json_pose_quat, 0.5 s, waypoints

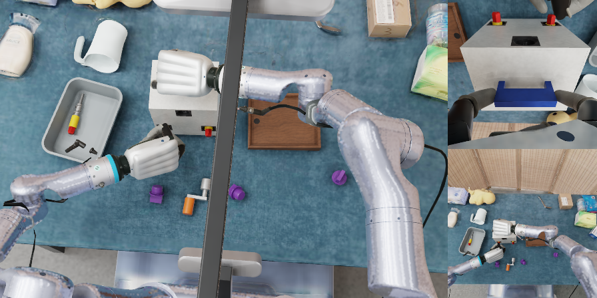R 460 112 192, 31 2 -95, -7 100 0, 69, tips 1 90 126, -10 149 141, -17 88 82, -34 80 76, -54 84 76. L 381 160 70, 71 5 -70, 6 -100 0, 27, tips -10 100 120, 7 123 147, 12 80 78, 30 77 73, 48 81 67. Camera 2 -10 1221, 30 3 -95, 9 -100 0
{"right": {"position": [0.460, 0.112, 0.192], "rotation": [0.158, -0.034, 0.987, 0.006], "gripper": 0.069, "thumb": [0.001, 0.090, 0.126], "index": [-0.010, 0.149, 0.141], "middle": [-0.017, 0.088, 0.082], "ring": [-0.034, 0.080, 0.076], "little": [-0.054, 0.084, 0.076]}, "left": {"position": [0.381, 0.160, 0.070], "rotation": [0.014, -0.922, -0.029, -0.387], "gripper": 0.027, "thumb": [-0.010, 0.100, 0.120], "index": [0.007, 0.123, 0.147], "middle": [0.012, 0.080, 0.078], "ring": [0.030, 0.077, 0.073], "little": [0.048, 0.081, 0.067]}}

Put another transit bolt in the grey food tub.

{"right": {"rotation": [0.158, -0.034, 0.987, 0.007], "gripper": 0.023, "thumb": [0.001, 0.089, 0.126]}, "left": {"position": [0.398, 0.159, 0.055], "rotation": [0.012, -0.921, -0.029, -0.387], "gripper": 0.034, "index": [0.007, 0.123, 0.146]}}
